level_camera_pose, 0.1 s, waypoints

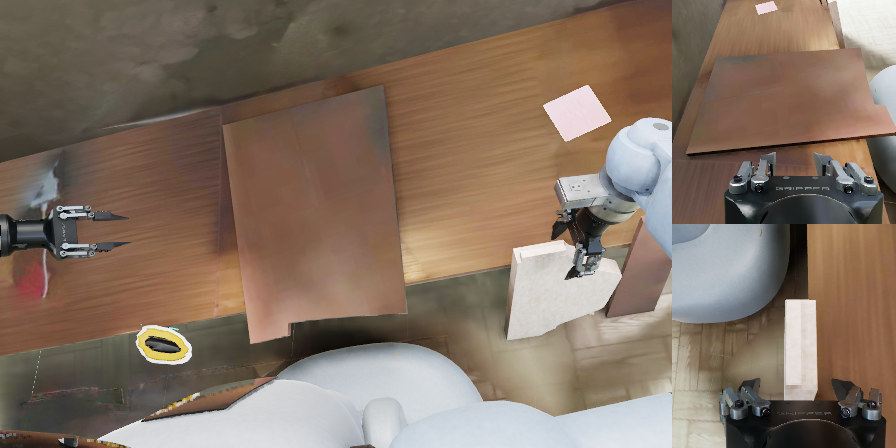R 203 981 185, -21 94 -26, -14 24 96, 80. L -571 796 232, 65 73 19, 14 13 -98, 44. Camera 1021, -21 94 26, 98 21 0
R551745296479594474486524596080 L357699308565573519514513402044

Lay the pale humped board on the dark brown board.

R551745296478594475485522596080 L353696308566574516514509401044
